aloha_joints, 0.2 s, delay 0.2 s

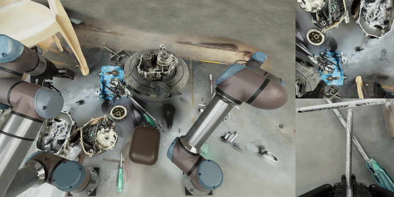R joints 47 -50 79 -119 -90 -1, 613 -695 47, 0 0 -100, 67 75 0, 11. L joints 71 -126 112 -102 -82 -16, 373 356 428, 46 -2 -89, 1 100 -1, 88. Camera -112 -13 980, 56 -2 -83, -1 -100 2
[1.245, -2.201, 1.951, -1.774, -1.439, -0.277, 1.00, 0.816, -0.868, 1.383, -2.071, -1.567, -0.011, 0.12]

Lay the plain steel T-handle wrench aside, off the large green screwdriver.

[1.245, -2.201, 1.951, -1.774, -1.439, -0.277, 1.00, 0.814, -0.874, 1.383, -2.068, -1.565, -0.013, 0.00]
